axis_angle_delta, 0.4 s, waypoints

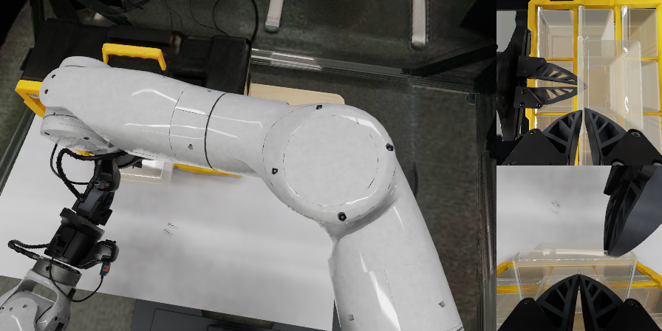R 362 225 201, 10 8 -99, -5 100 7, 1. L 316 259 194, 98 -22 0, 0 0 -100, 12. Camera 125 -34 844, 37 6 -93, 17 -99 0

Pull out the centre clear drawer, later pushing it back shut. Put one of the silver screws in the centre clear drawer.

right position: 0.6 0.2 -5.2; rotation: -0.98 -0.15 0.10 0.4; gripper: 0.0
left position: -0.1 0.0 0.0; rotation: -0.65 -0.74 -0.17 0.2; gripper: 0.0
